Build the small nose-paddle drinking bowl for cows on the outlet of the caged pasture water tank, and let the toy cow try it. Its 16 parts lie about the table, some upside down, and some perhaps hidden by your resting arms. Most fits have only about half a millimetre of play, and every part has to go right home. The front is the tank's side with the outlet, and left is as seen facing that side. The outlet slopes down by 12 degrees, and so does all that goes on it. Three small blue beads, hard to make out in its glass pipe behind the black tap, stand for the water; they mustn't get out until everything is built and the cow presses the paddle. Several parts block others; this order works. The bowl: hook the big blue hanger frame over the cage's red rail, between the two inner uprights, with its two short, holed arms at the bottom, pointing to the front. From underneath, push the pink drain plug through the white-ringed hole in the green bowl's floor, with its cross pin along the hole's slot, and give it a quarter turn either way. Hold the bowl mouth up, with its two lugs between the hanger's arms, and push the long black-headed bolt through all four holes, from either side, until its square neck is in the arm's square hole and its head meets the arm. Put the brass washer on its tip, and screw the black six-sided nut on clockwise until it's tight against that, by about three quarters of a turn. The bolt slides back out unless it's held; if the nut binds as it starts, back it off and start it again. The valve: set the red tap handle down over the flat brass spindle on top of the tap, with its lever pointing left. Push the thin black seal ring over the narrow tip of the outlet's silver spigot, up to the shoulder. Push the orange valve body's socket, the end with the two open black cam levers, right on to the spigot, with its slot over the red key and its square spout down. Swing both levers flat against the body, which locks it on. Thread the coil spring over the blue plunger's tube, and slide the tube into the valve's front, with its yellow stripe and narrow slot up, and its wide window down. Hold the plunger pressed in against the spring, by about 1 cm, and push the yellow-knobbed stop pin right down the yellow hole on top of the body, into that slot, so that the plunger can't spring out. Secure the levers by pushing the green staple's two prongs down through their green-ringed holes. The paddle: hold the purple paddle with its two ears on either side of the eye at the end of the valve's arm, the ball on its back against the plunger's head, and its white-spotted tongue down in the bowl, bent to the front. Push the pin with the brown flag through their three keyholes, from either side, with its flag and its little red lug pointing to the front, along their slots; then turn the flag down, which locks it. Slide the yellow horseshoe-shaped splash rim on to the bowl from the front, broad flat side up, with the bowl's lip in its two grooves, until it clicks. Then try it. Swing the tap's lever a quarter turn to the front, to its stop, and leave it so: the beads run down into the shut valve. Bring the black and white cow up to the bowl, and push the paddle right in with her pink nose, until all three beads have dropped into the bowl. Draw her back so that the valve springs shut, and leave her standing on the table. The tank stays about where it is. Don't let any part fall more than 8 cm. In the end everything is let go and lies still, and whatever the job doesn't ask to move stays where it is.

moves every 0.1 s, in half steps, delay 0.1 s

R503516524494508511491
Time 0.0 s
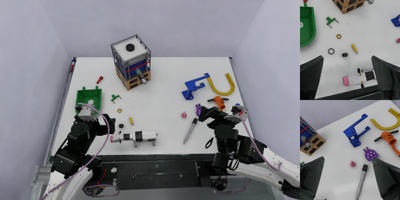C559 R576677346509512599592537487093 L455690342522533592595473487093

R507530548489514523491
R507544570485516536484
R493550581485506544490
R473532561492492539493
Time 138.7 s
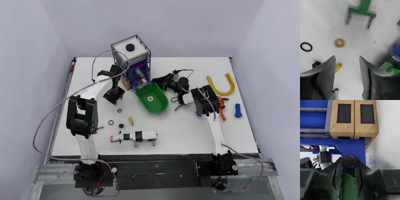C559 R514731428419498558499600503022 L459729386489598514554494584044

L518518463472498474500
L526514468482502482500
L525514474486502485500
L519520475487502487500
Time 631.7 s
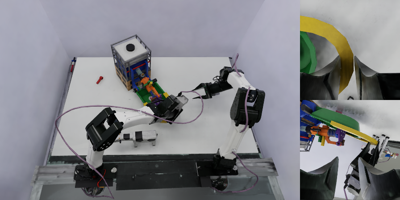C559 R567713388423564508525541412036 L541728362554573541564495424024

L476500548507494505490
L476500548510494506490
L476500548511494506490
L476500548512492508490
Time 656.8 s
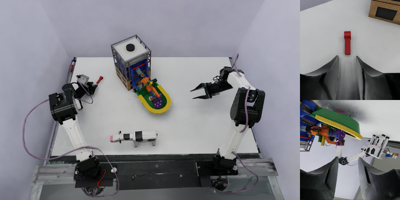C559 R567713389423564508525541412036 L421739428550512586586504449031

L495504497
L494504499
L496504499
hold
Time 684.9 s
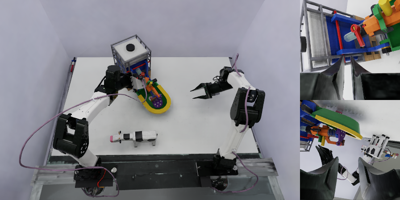C559 R567713389423564508525541412036 L486691408558543569519576437010

L502548489436464508490
L500560492435464512490
L499564496438462516500
L496562501442462517500
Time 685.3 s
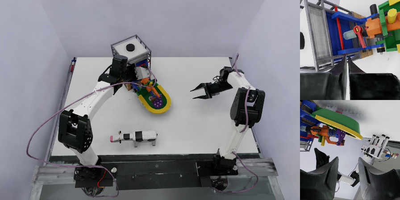C559 R567713389423564508525541412036 L488690410547559566528561426000

L495558495452468515500
L492560493460474515500
L492558490468478513500
L497548497474480512500
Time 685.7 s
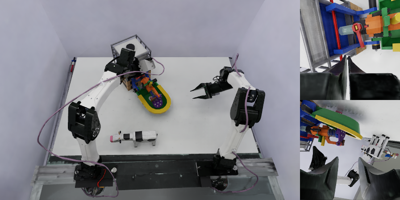C559 R567713389423564508525541412036 L487693412535571562535551422000

L502544502478482511500
L503540503478484511500
L503540505480484513500
L502538500482488510500
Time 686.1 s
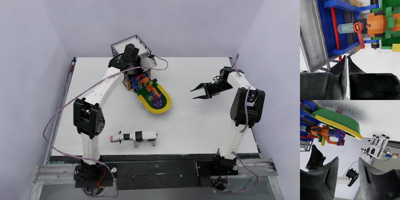C559 R567713389423564508525541412036 L488694415528575560539548421000

L500538492485492507500
L501536487487494505500
L502530489489496505500
L502530491491496504500
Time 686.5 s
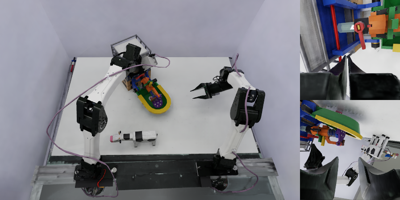C559 R567713389423564508525541412036 L487695415525577558540547421000

L504528491491498504500
L505526495493498504500
L505522495495500503500
L502512498
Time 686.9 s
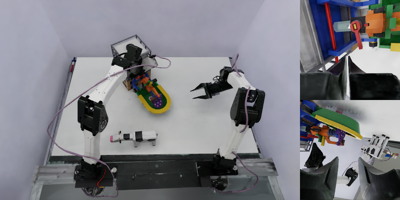C559 R567713389423564508525541412036 L488698414524580556540545420000

hold
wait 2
L502508508
L507518515
L511526524
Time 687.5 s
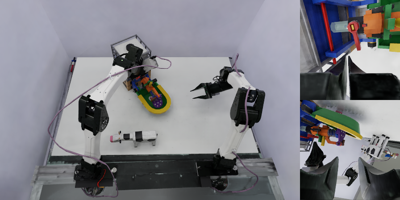C559 R567713389423564508525541412036 L488699414523580555540544420000

L515532530
L517526531502498500500
L519512531505498497500
L522498516509500496500
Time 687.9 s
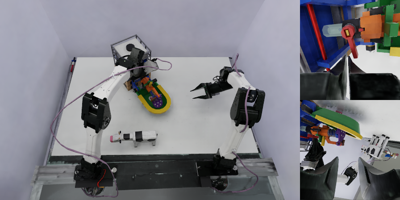C559 R567713389423564508525541412036 L489706416521583552539542418000

L525494501509500496500
L526494488507500496500
L524494480505500497500
L526488478507500494500
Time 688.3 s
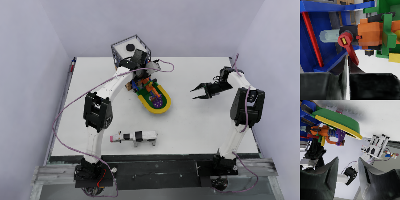C559 R567713389423564508525541412036 L491709416520582554539543419000

L531484473507502492500
L537484473505502493500
L542482478505502493500
L544480486505502493500
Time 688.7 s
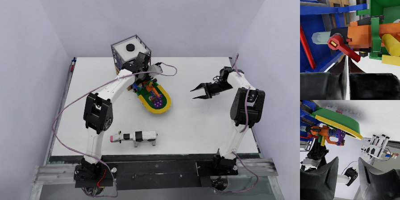C559 R567713389423564508525541412036 L495710413519582554539544419000

L541480491505502493500
L532482497505502493500
L529482502505502493500
L528484504505502495500
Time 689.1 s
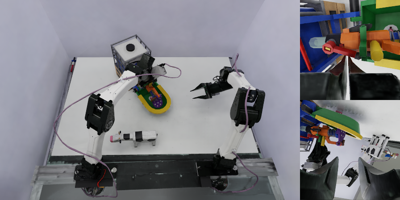C559 R567713389423564508525541412036 L499709411521581554539544419000

L528486506505502495500
L532488507505504493500
L530492508503504493500
L526492507503504493500
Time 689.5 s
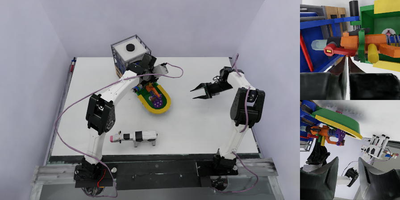C559 R567713389423564508525541412036 L501708411521581555540545420000

L522492505503504493500
L519492504503504493500
L517492504503504495500
L517492504503504495500
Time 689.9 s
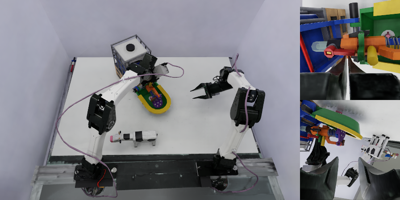C559 R567713389423564508525541412036 L502708411522581555540544420000

L517492504503504493500
L517492504503504495500
L515494505503502495500
L513496505
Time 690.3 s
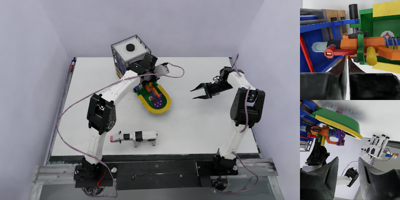C559 R567713389423564508525541412036 L503707411523580555539545420000

L509498504
L503500505
L503500505
L503500505
L503500503
L501500504
L501500504
L501500504
L503500503
L503500503
L501500504
R483500487511488495500 L488502501
R466498475521476491500 L475504497500498502500
R453496463530466489500 L466496487
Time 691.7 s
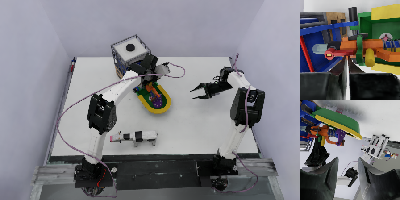C559 R566713388423564507527542413036 L504707411524579556540545420000

R445492457536460486500 L464486475
R447488456542458485506 L457472464497496503500
R454490459544458484506 L450458452495494503500
R458494460544458484506 L444450451493480495500
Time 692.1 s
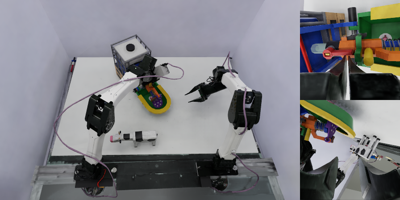C559 R557712381425567502545552427041 L503707410526578556540544420000

R458498460544458486500 L436450453493466489500
R460500460542458487500 L435464455488454484500
R460500460543458489500 L433482457485448481500
R461498464544458488500 L438492461485446479500
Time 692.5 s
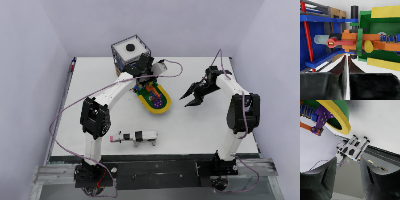C559 R550711375428570499560561448043 L501701407527576559555538426000

R461498464545458490500 L440494460485446479500
R462498466545458490506 L445486463487444476500
R462498467545458492506 L448482467490444475500
R462500469545458492506 L449482466490444475500
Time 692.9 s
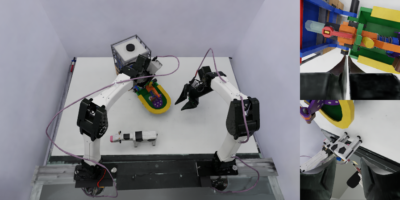C559 R543710368431572497570566472048 L498703404526576559574524437000

R462500469546458494500 L448486467490444475500
R461500472546458494500 L452486470488444474500
R461500472546458496500 L452490470488444474500
R461498474547458498500 L454490469488444474500
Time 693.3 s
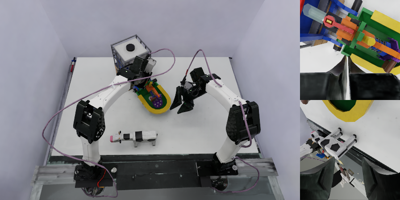C559 R537710362433574495574567499050 L497704402525575561589508454000

R461498474547458498500 L454494467488444474500
R462498476547460498506 L456492469488444474500
R460498478547458500506 L457490471488444474500
R460498478547458500506 L457492473486444474500
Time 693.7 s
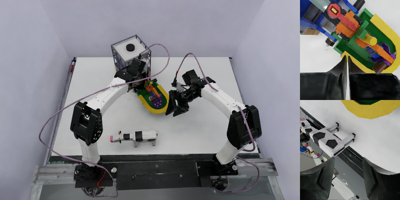C559 R531709356434575494571565525055 L497705399524575561596490474000

R460496478548458502500 L457494473486444474500
R460496478548460504500 L457496473484444475500
R458496479548460504500 L459498470484446473500
R457494481548460506500 L459498472484446473500
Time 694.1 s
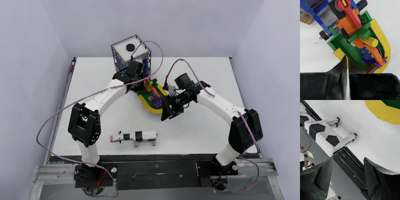C559 R525709350434575493563560550057 L497706397524575561596473496000

R455494481548458506500 L461500470482448473500
R457494481549458508505 L463500471479450472500
R457494481549460508505 L467500470477452470500
R455494481547460508500 L467506470473456471500
